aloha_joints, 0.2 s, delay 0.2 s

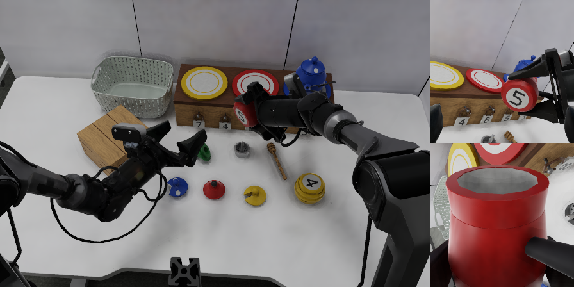R joints 19 107 -71 64 24 5, 447 -77 166, 53 57 -63, -38 -50 -78, 70. L joints -36 95 -28 -7 -61 -18, 337 57 214, 83 -55 -6, -49 -78 39, 99. Camera -205 -59 891, 61 5 -79, 9 -100 0
[-0.631, 1.661, -0.491, -0.130, -1.058, -0.320, 0.99, 0.330, 1.864, -1.235, 1.109, 0.415, 0.081, 0.70]

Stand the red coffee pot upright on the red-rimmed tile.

[-0.630, 1.661, -0.490, -0.129, -1.054, -0.320, 1.00, 0.485, 1.930, -1.249, 1.075, -0.203, -0.252, 0.29]
